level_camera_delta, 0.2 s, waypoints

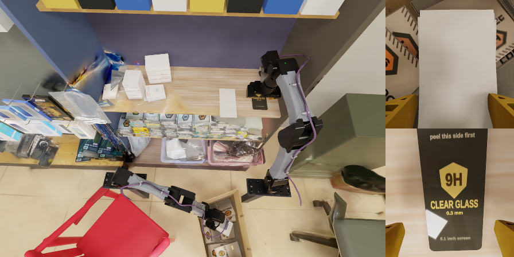R 322 727 550, 1 98 21, 100 0 -7, 88. L 159 1358 27, 44 87 -23, -44 -2 -90, 67. Camera 1464, 0 89 46, 100 0 0

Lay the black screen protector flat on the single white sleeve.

R500500500500500500501 L497500501501500501523
